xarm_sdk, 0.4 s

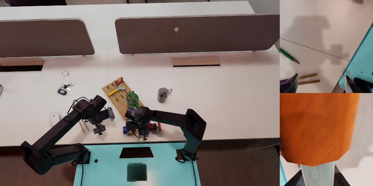R 151 -50 33, -1 -6 -100, 100 8 -1, 35. L 162 203 114, 2 -2 -100, -94 -34 -1, 65. Camera -112 -27 968, 48 0 -88, -3 -100 -1
right.set_servo_cartesian([150.7, -50.0, 33.2, -179.2, 3.1, 94.9])
right.set_gripper_position(336)
left.set_servo_cartesian([162.4, 203.5, 114.1, -179.4, -1.4, -70.0])
left.set_gripper_position(627)

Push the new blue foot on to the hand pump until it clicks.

right.set_servo_cartesian([151.6, -52.8, 33.4, -179.7, 4.1, 94.8])
right.set_gripper_position(0)
left.set_servo_cartesian([158.6, 206.2, 112.1, -180.0, -0.2, -70.0])
left.set_gripper_position(638)
